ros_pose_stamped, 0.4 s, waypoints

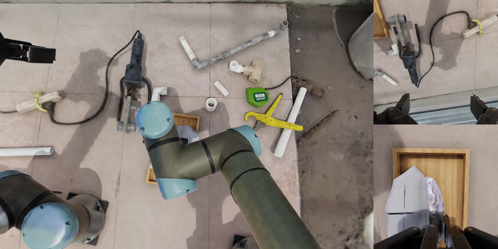R 286 61 80, 0 0 -100, -11 99 0, 9. L 369 350 397, 46 2 -89, -2 100 2, 88. Camera 170 -29 885, 24 6 -97, 23 -97 0
right_pose: {position: {x: 0.2857, y: 0.0610, z: 0.0803}, orientation: {x: -0.057, y: 0.998, z: -0.001, w: 0.000}}
right_gripper: {position: 0.0090}
left_pose: {position: {x: 0.3694, y: 0.3497, z: 0.3974}, orientation: {x: -0.007, y: 0.971, z: 0.009, w: 0.237}}
left_gripper: {position: 0.0876}

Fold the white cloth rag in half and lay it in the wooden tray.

right_pose: {position: {x: 0.2817, y: 0.0948, z: 0.0692}, orientation: {x: -0.056, y: 0.998, z: -0.001, w: 0.000}}
right_gripper: {position: 0.0002}
